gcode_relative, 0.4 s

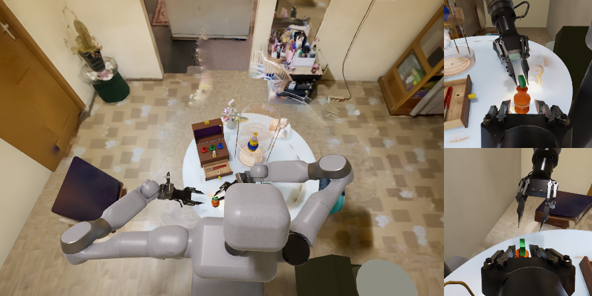R 266 92 104, -30 73 -61, 92 39 0, 25. L 261 156 106, 5 -84 -54, -100 -6 0, 47. Camera -93 43 1331, 48 2 -88, 5 -100 0

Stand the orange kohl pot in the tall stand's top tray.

T1 G91 G1 X4.2 Y-9.8 Z42.3 A0.0 B0.2 C0.0 S26.4
T2 G91 G1 X9.8 Y-23.2 Z-12.9 A0.0 B0.1 C-10.1 S47.9
